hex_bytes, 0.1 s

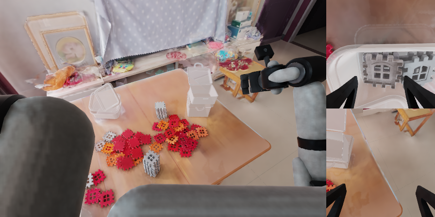R 340 362 477, 14 68 72, 98 -21 1, 89. L -334 637 106, 1 100 -1, -40 0 -92, 60. Base. Camera 681, 0 72 69, 100 0 0

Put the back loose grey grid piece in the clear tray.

8008008008008008000227DF7E17627F27EA7DF575800800800
